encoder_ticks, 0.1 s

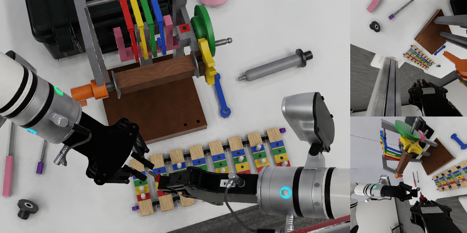R joints -13 110 -133 -107 56 34 40, 234 41 193, 37 78 -50, -25 -44 -86, 10. L joints -54 -93 120 52 80 88 122, 268 74 195, -37 -52 -77, 65 -74 19, 14. Camera 110 69 822, 32 -9 -94, -27 -96 0
1900,3298,534,827,2681,2436,2509,10,1430,991,3411,2638,2962,3053,3432,14

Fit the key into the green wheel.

1900,3298,534,827,2681,2436,2509,0,1424,1007,3405,2632,2957,3066,3452,29
